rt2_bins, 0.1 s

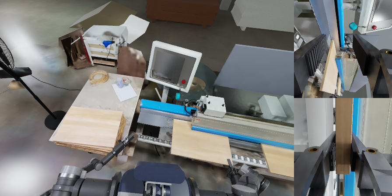R 345 -648 31, 99 12 1, -2 0 100, 15. L 441 178 150, 79 -61 -11, 9 -6 99, 40. Camera -54 42 1288, 63 3 -78, 8 -100 2

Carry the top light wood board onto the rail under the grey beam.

0 127 124 128 128 128 128 255 129 131 131 129 128 128 116
